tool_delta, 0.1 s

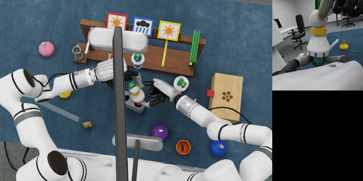R 13 1185 289, -94 16 -30, -25 25 94, 25, tips -1 95 124, -16 117 151, -14 79 81, -30 80 71, -46 83 61. L -9 1108 306, 71 34 -62, 70 -44 56, 34, tips 1 89 126, 20 121 148, 18 80 81, 34 81 71, 54 79 71. Camera 1354, 0 97 26, 100 0 0

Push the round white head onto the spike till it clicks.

R502500501500500499475t500500501i500500500 L507492505501500499466t500500500i500500500
